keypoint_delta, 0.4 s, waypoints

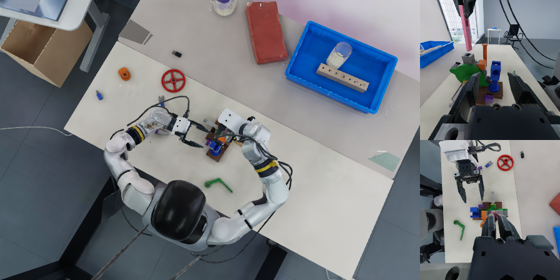R 61 1255 262, -45 84 30, 54 -1 84, 6. L -21 1342 240, 91 13 -40, -40 0 -92, 49. Camera 1468, 0 98 17, 100 0 0

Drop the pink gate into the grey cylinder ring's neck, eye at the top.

R498503505511505504505504494 L500500500498500496502500504
